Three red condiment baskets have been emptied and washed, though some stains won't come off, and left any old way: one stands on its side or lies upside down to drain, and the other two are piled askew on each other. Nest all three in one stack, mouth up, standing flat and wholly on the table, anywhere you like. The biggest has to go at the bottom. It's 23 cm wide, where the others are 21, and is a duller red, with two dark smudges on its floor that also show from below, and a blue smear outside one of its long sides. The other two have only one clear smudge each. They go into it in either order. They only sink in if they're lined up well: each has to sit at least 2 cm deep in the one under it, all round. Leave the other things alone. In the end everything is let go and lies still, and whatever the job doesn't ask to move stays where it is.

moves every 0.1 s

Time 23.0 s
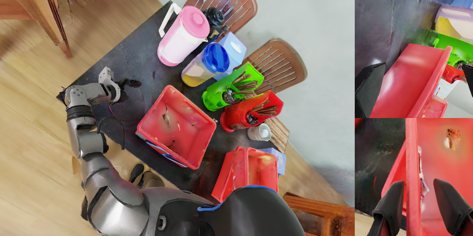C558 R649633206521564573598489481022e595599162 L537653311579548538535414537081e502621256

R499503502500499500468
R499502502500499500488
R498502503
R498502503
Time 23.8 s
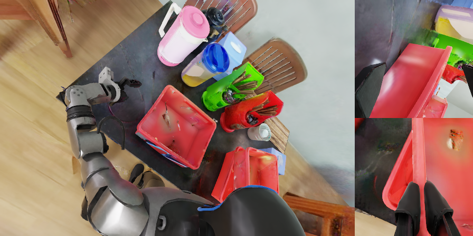C558 R648632207519566573598489484003e595598162 L537653311579548538535414537081e502621256

R472483516501482500498
R463485525502474499498
R459487529503471498498
R458489531502469498498
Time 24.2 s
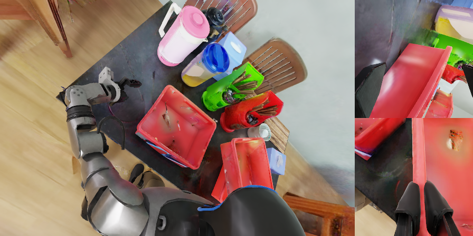C558 R638629213500566576599490509003e595596161 L537653311579548538535414537081e502621256

R457492532502469499498
R458494534502468499498
R459495536502469499498
R458496538502469499498
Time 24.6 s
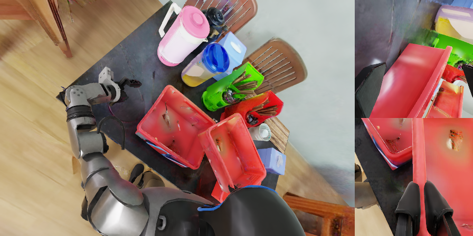C558 R622626227468565569586489550003e602595164 L537653311579548538535414537081e502621256

R458497539501470500498
R458499539501473500498e538495523
R457500538501476501498
R456500534501481503498
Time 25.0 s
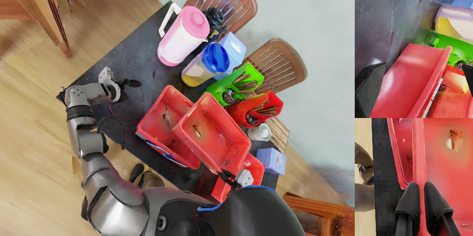C558 R609626239450567555566488574003e614593171 L537653311579548538535414537081e502621256

R457500531502485503498
R461501525501490502498
R464500521501493502498
R474500513500496502498
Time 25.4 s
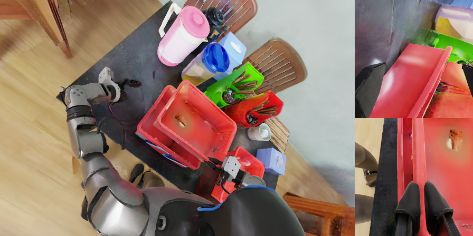C558 R595627249441567546552489584003e624591183 L537653311579548538535414537081e502621256

R483499509501498502498
R492499506
R496497504e502494504
R498497503e501495502
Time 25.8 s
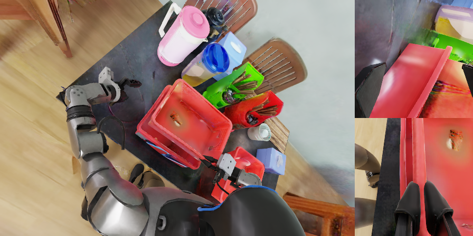C558 R592629250440567544552491585003e626590186 L537653311579548538535414537081e502621256

R498495504
R499493507504500501498
R499494505503500501498
R500496503
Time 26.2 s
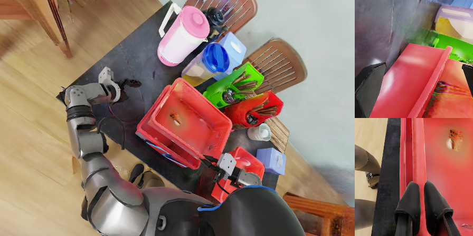C558 R591628251439566545552490585003e626589186 L537653311579548538535414537081e502621256

R500498502
hold
hold
hold
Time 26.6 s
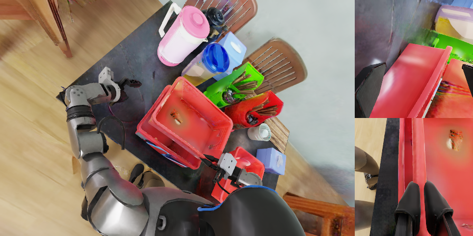C558 R591627251439565546552489585003e626589186 L537653311579548538535414537081e502621256

hold
R500502500
R500504501
R501509501501499500498
R501514501
R501522500
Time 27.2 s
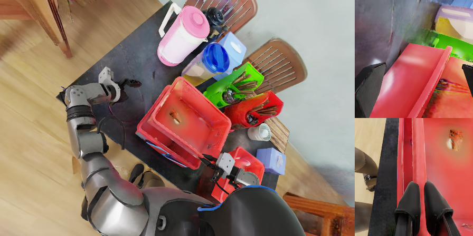C558 R591629252439564546552489585003e626590187 L537653311579548538535414537081e502621256

R500528499
R500535498
R500540498
R499540496e503512511
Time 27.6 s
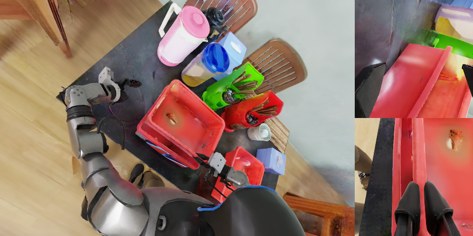C558 R592641253439564547552487584003e627593190 L537653311579548538535414537081e502621256

R498539495e501517508
R498530494
R498523494
R498513494
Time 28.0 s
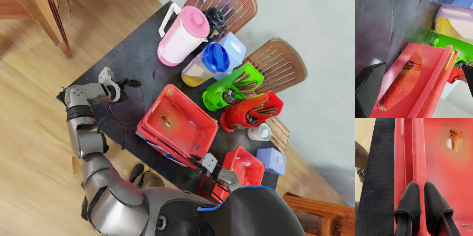C558 R592650252439564546552488584003e627598192 L537653311579548538535414537081e502621256

R498507496
R498503497
R498502498
R498501499500499500514
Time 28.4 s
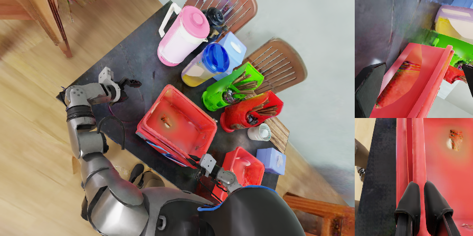C558 R592651252439565546552488585004e627599191 L537653311579548538535414537081e502621256

R498501499500499500513
R499501498500499500509
R500502497
R500501498
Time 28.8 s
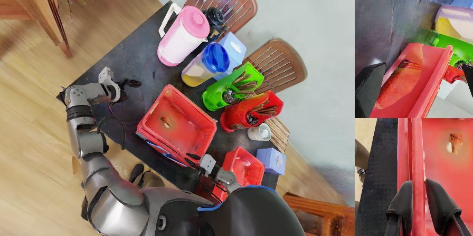C558 R591651252439564546551488585014e627599191 L537653311579548538535414537081e502621256

hold
R504492497
R507482494
R516471491498503499532
